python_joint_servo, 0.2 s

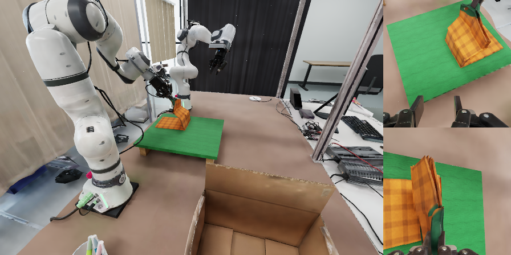R joints 43 -7 50 -131 -40 130 25, 73 22 298, 56 22 -80, 82 0 58, 12. L joints -71 -46 41 -140 -5 110 78, 302 288 420, -23 -52 -82, -92 40 0, 42. Camera 456 -922 649, -22 84 -49, 97 25 0
right.servo_j([0.756, -0.122, 0.878, -2.278, -0.706, 2.272, 0.441])
right.gripper.move(0.012)
left.servo_j([-1.239, -0.809, 0.714, -2.438, -0.092, 1.917, 1.354])
left.gripper.move(0.042)

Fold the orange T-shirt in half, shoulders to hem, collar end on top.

right.servo_j([0.773, -0.026, 0.984, -2.274, -0.877, 2.159, 0.626])
right.gripper.move(0.000)
left.gripper.move(0.041)
